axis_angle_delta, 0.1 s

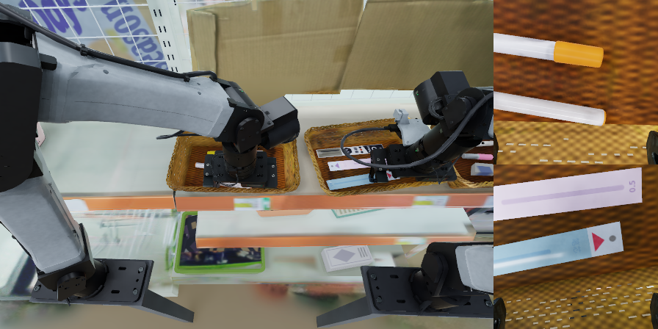R 216 -299 58, 20 1 -98, 4 -100 0, 98. L 202 35 45, 17 4 -98, 2 -100 -4, 98. Camera -88 1 533, 57 4 -82, 3 -100 -2

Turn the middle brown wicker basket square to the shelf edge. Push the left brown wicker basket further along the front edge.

right position: 0.0 0.0 0.0; rotation: 0.67 -0.72 0.19 0.1; gripper: 9.8
left position: 0.1 -0.1 1.0; rotation: -0.62 -0.57 0.54 1.8
